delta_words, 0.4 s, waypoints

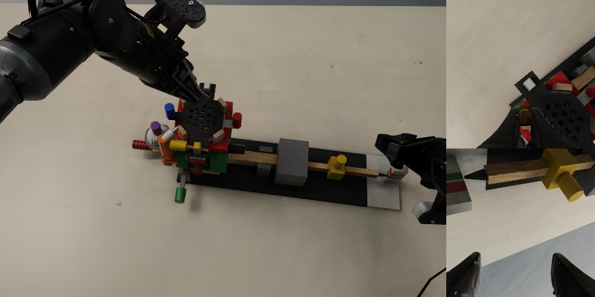R 291 586 298, -35 66 66, -91 -42 -7, 59. L -51 491 360, 37 87 32, 69 -2 -73, 10. Camera 705, 1 90 44, 100 -1 0

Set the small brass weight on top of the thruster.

R right 0 tipaway 0 open 1 L right 20 down 18 near 40 cw 5 close 10
